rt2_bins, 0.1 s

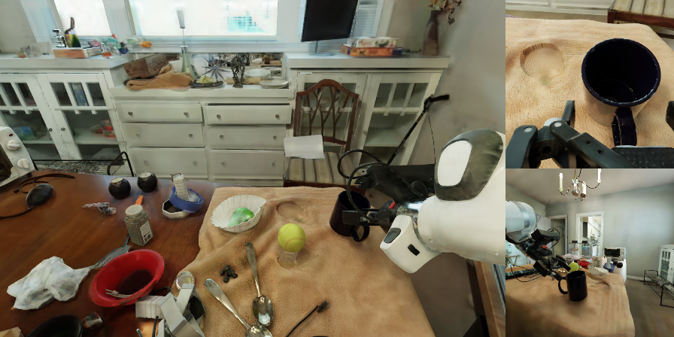R 402 3 108, 55 -58 -60, -76 -65 -7, 87. Camera 382 530 511, 46 -73 -51, -85 -53 -1

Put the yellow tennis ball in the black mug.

0 137 137 143 142 137 121 0
